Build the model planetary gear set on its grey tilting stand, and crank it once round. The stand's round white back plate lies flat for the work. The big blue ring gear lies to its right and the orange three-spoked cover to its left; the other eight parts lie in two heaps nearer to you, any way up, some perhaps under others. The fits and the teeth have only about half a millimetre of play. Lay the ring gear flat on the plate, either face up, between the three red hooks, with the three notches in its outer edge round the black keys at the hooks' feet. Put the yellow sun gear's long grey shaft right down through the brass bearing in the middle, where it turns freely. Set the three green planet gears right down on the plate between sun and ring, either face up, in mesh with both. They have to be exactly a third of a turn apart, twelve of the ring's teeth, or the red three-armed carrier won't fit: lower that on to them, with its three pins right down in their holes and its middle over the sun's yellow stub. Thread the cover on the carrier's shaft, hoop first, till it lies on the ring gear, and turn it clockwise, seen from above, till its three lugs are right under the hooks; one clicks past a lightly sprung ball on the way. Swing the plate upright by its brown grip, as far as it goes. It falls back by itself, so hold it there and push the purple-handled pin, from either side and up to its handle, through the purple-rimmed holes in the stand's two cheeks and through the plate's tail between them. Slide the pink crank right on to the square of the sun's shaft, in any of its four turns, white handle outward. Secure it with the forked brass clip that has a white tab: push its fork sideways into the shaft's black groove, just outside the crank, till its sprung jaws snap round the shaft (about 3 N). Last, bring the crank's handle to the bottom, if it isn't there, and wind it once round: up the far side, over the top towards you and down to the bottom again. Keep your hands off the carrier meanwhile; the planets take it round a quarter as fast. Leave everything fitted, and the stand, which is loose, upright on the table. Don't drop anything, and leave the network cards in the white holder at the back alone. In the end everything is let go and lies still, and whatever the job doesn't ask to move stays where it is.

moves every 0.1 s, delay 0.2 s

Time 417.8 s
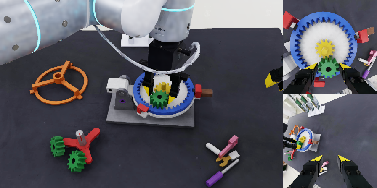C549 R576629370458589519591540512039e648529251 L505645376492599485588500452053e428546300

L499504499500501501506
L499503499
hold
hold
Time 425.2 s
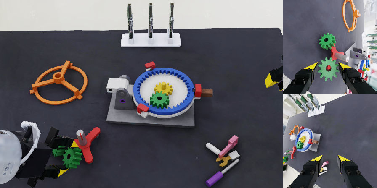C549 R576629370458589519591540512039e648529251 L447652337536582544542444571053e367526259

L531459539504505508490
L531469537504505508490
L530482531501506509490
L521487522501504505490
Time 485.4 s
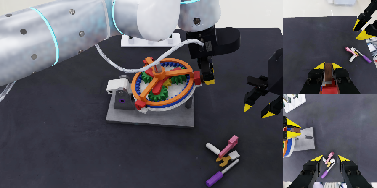C549 R561637356477597513593526473039e640524254 L539635384530595496488500401018e424558307

R481511481495506495500 L486466504499499486490
R480512479494510494500 L484463503499500484490
R482510482495507494500 L485468503498499487490
R480510482495506494500 L482469504498499486490
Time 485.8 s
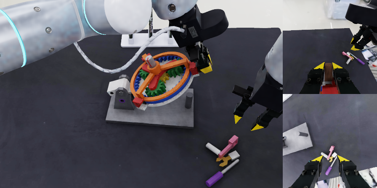C549 R555641349485599508588517456035e633520256 L536624384548587494487500401018e410558307

R478511480494510494500 L480466504499499484490
R481508484495507495500 L481471504499499486490
R480508484495506495500 L478472504499499486490
R478509482494510494500 L475470504498499484490
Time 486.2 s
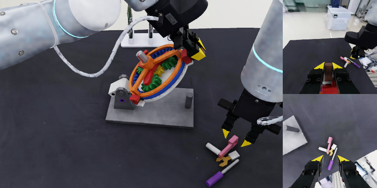C549 R548645341493600500582506443035e623517259 L530613385565576492488500401018e396560306

R480508485496507495500 L477474504498499487490
R479508485496506495495e475497509 L474475504499499487490
R479510481494510494495e472498510 L472474504499499484490
R481509485495507495500 L474478505498499487490
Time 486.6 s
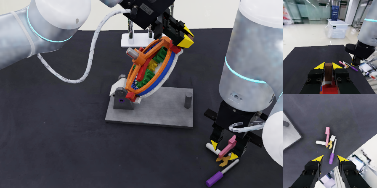C549 R541648334499600493574496433034e613515262 L522604386578562490488500401018e384564304

R481509485495507495500 L472480505498499487490
R478510482494510495500 L469479505499499484490
R481508485495507496500 L472482505498499486490
R489504494498502497500 L470485505498499487490
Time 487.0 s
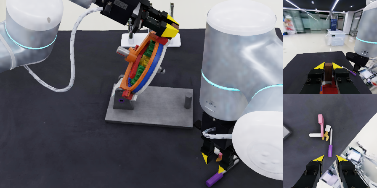C549 R535652327503599484562485423031e604514265 L513596387588546489487500401018e373570302

R495501500 L466484505498499484490
R498500500 L470487505498499487490
L471490505498499488490
L472491504499499488490
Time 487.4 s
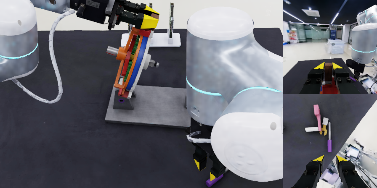C549 R531654324506598481558481421031e598514267 L502590388596527488488500401018e362579299

L475493504499499489490
L480495503499500491490
L483497503499500492490
L486498503499500494490
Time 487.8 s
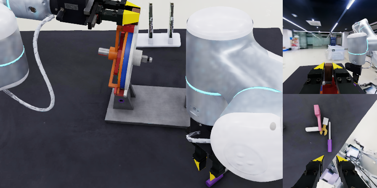C549 R531654324506598481558481421031e598514267 L492587390599512489488501401018e356586296

L490498502499500495490
L492498502500499496490
L492499502500499496490
L493499501499500497490
